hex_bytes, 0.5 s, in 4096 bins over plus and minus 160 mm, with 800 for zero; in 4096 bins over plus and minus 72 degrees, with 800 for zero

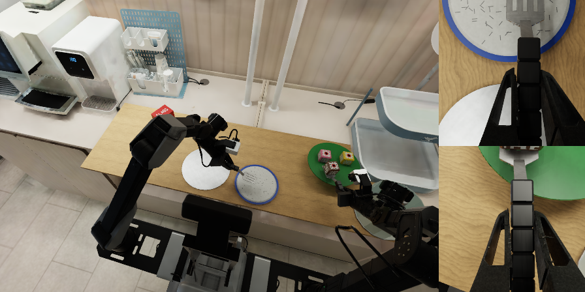R 433 758 346, -9 67 74, 99 2 11, 16. L 42 759 445, 57 79 -21, -34 0 -94, 16. Camera 904, 0 82 58, 100 0 0

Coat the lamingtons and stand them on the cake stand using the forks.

7BC8EA8067647C2891FFF800800800800800800FFF
